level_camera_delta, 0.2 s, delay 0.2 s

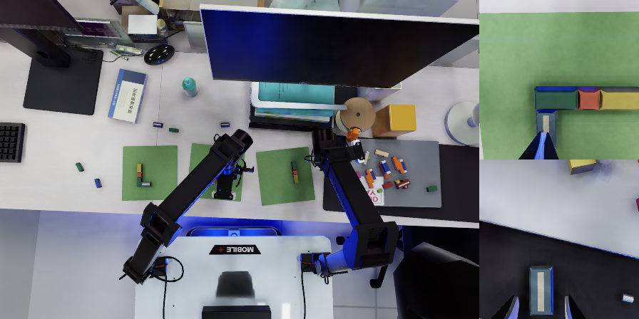R 357 937 94, 48 87 11, 22 0 -98, 32. L -20 922 34, -1 97 -26, -100 1 9, 0. Camera 958, 3 100 9, 100 -3 0

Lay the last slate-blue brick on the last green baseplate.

R500502500499499500495 L500500500500500500500
